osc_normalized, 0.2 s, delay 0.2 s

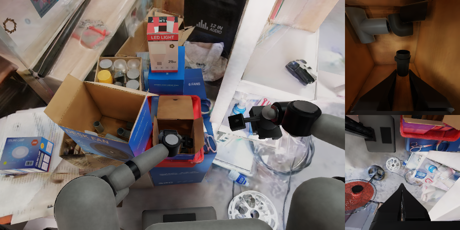R 319 -238 375, 1 0 -100, 100 0 1, 0. L 384 64 88, -4 13 -99, -100 7 5, 29. Camera 44 49 1023, 48 -3 -87, -5 -100 0

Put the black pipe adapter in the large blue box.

[0.000, 0.000, 0.000, 0.000, 0.000, 0.000, 1.00, 0.047, -0.015, 0.181, -0.018, -0.191, 0.005, 0.47]
